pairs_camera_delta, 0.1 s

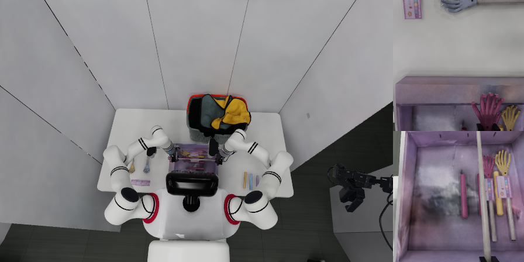R 120 175 1243, -22 45 87, 5 -88 47, 8. L -116 162 1243, 18 46 87, 2 -89 46, 13. Camera 1292, 0 -46 -89

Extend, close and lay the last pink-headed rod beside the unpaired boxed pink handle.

R: position x=-49 y=-2 z=-2 rotation rx=+0.5 ry=-1.8 rz=-0.2 grip=-8 | L: position x=+46 y=+3 z=-4 rotation rx=-0.2 ry=+1.5 rz=+0.1 grip=-13
